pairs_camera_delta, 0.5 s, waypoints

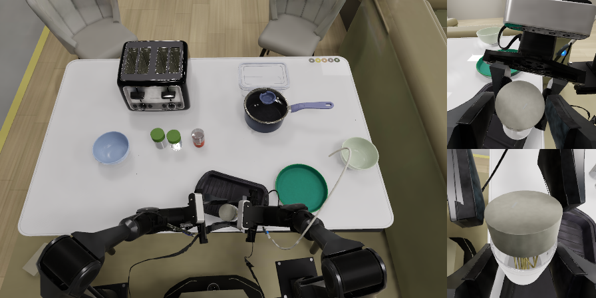R 30 204 897, -78 10 62, 9 -96 27, 45. L 2 190 847, 94 -1 34, 13 93 -34, 48. Camera 975, 1 -45 -89

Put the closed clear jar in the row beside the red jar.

R: position x=+0 y=+0 z=+0 rotation rx=+0.0 ry=+0.1 rz=+0.0 grip=-45 | L: position x=+11 y=+2 z=+3 rotation rx=-0.8 ry=-4.4 rz=+1.6 grip=-42
